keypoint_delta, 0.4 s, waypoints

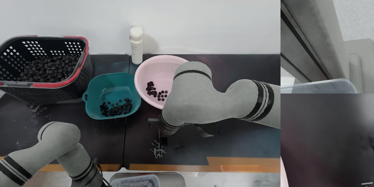R 78 481 104, 0 100 0, -4 0 -100, 0. L -95 538 -114, 29 79 -54, -95 28 -10, 3. Camera 499, 0 85 53, 100 0 0

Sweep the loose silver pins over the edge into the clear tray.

R496511496500500505498500496 L556522519526499510516501515
